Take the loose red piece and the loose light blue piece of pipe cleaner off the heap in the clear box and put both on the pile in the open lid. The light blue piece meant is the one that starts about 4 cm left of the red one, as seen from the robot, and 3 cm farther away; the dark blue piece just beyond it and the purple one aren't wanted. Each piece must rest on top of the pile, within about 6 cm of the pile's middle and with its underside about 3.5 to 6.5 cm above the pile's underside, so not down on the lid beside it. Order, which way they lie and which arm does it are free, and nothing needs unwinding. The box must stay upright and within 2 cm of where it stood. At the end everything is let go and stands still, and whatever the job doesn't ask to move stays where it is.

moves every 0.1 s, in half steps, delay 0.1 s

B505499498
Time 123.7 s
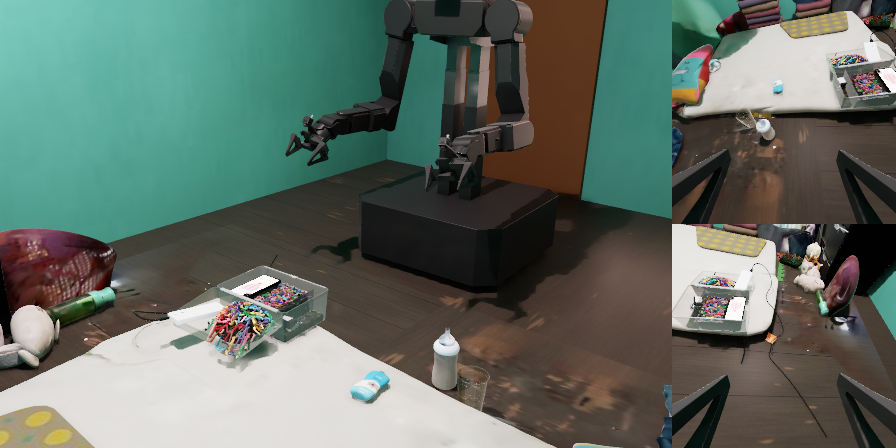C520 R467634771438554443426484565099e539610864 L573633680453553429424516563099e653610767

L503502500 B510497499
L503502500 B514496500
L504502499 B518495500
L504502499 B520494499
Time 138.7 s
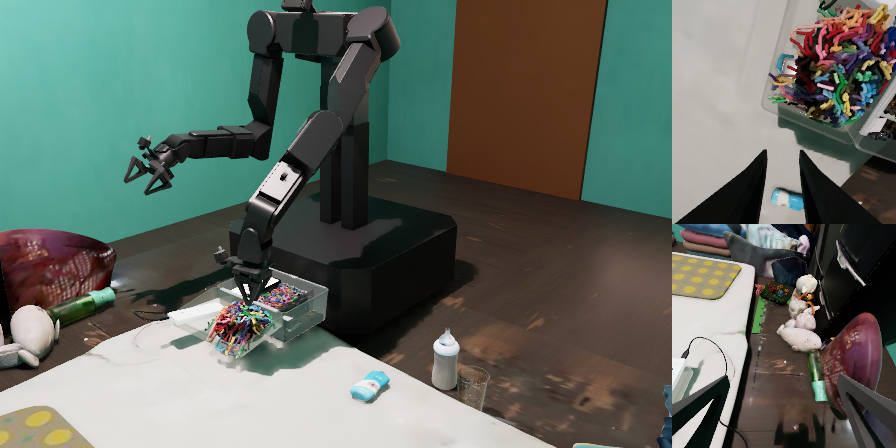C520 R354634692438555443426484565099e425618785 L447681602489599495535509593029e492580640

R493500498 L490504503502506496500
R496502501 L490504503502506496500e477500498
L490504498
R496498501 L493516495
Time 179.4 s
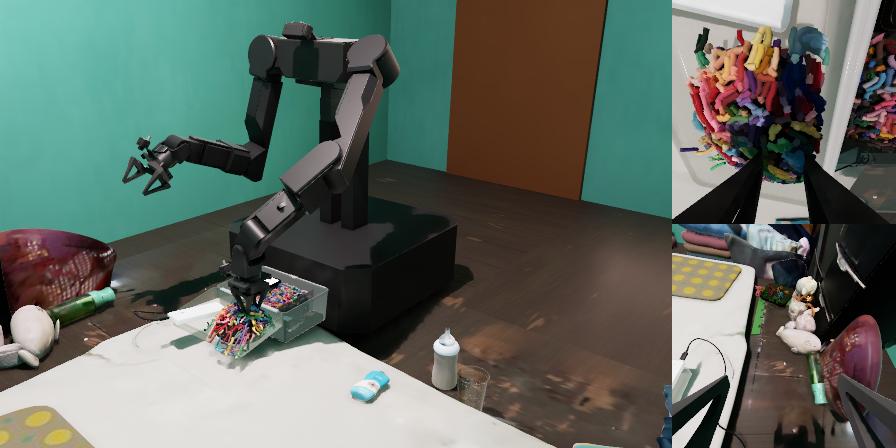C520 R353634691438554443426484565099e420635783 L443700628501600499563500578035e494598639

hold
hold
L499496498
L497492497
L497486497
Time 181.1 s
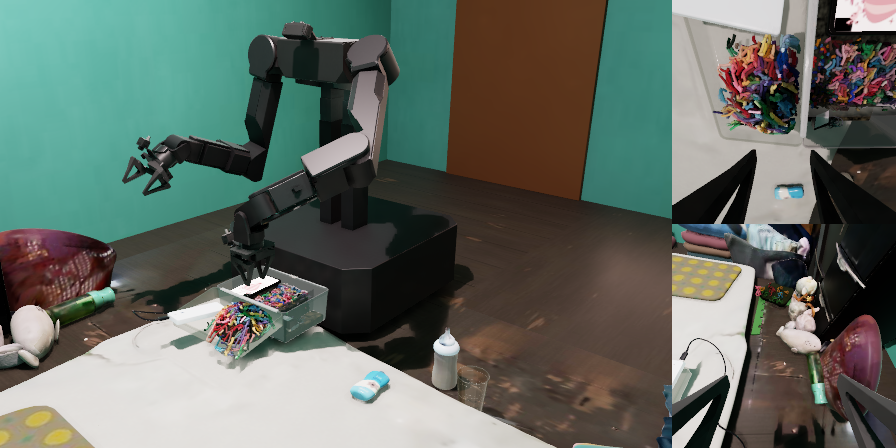C520 R353634691438554443426484565099e420635783 L446678627502600500563499577049e510591630

L495484485
L497484487
L495488488
L498492494
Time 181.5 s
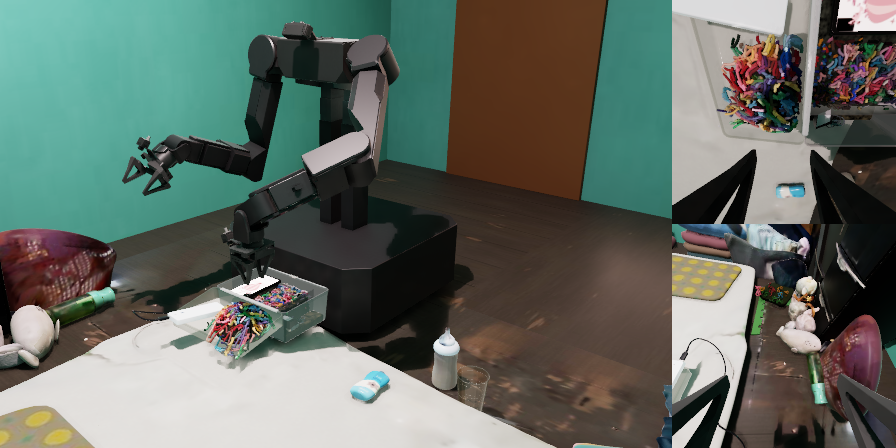C520 R353634691438554443426484565099e420635783 L446676626501600499563500578049e511590630

hold
hold
hold
hold
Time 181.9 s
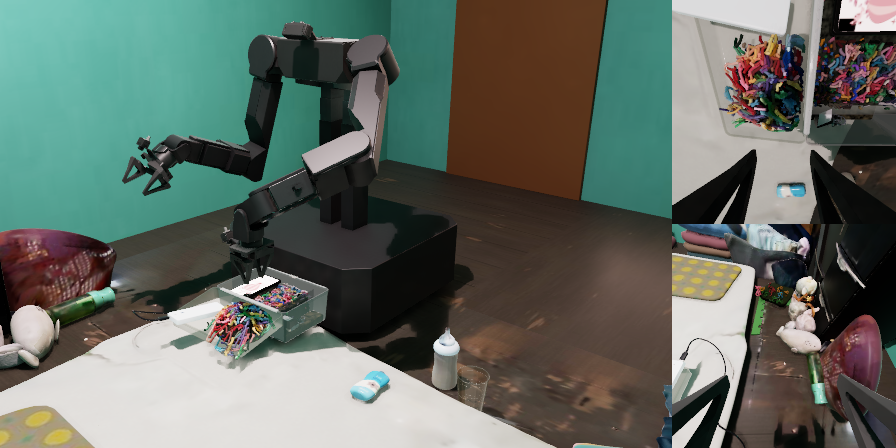C520 R353634691438554443426484565099e420635783 L446676626501600499563500578049e511590629

hold
hold
hold
hold
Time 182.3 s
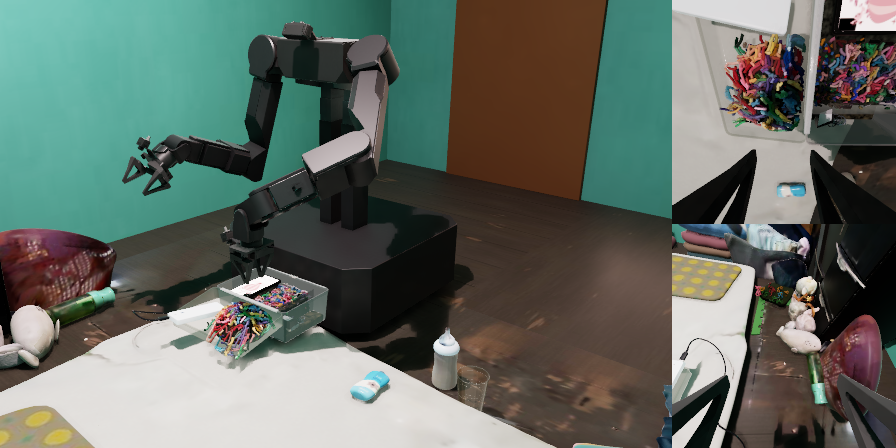C520 R353634691438554443426484565099e420635783 L446676626501600499563500578049e511590629

hold
hold
hold
hold
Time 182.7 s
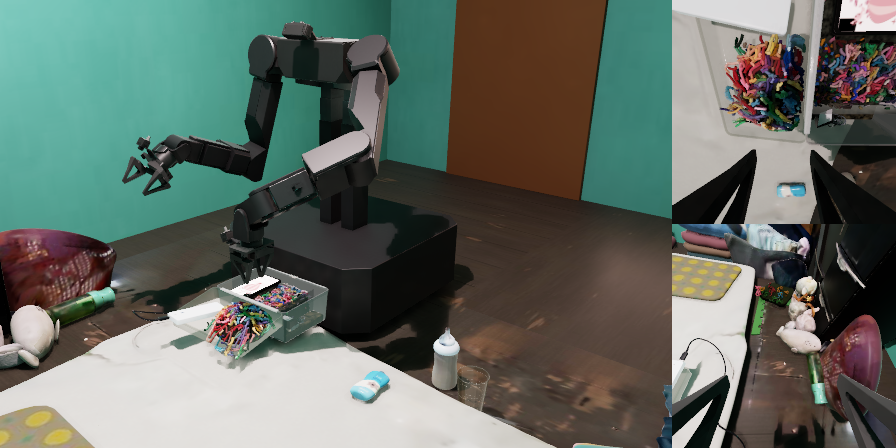C520 R353634691438554443426484565099e420635783 L446676626501600499563500578049e511590629

done
